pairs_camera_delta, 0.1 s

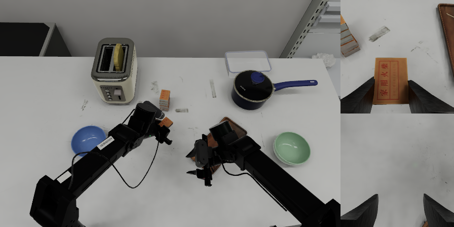R 67 178 829, -68 36 64, 1 -86 50, 54. L -28 45 887, 48 -9 87, 74 58 -34, 37. Camera 902, 1 -50 -87

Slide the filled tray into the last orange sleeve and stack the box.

R: position x=+4 y=+3 z=+0 rotation rx=-0.8 ry=+0.6 rz=-0.1 grip=-1 | L: position x=-8 y=-52 z=+18 rotation rx=-0.4 ry=-11.2 rz=-17.4 grip=-2
